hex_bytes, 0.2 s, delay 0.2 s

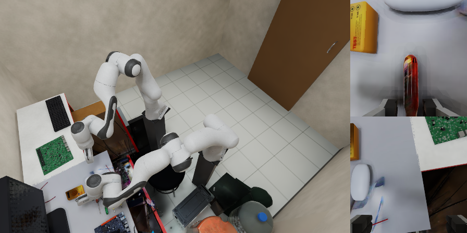R -547 1068 488, -13 99 -5, -37 0 93, 78. L -489 1183 239, -29 95 -8, 81 29 51, 27. Camera 1429, 0 81 59, 100 0 0

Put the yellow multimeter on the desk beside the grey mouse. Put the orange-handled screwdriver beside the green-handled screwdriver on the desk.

8008008008008008000018108156CE7CD7F37C4A77
